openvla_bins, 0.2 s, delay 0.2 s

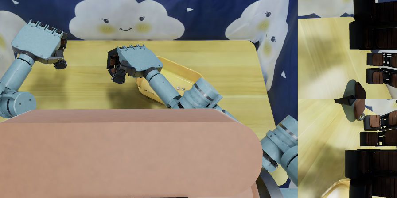R -112 -74 793, -47 64 60, 17 74 -66, 8, tips -70 -82 99, -71 -103 107, -45 -104 99, -14 -82 62, 5 -92 53. L -300 -147 825, -17 42 89, -10 -91 41, 18, tips -72 83 100, -69 107 104, -47 120 105, -12 82 60, 8 91 52. Camera 846, 1 -44 -90

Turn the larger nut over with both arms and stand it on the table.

125 134 134 141 135 116 13 128 128 128 128 128 128 128 128 128 128 128 128 128 128 128 128 128 128 128 128 128 34 128 128 128 128 128 128 128 128 128 128 128 128 128 128 128
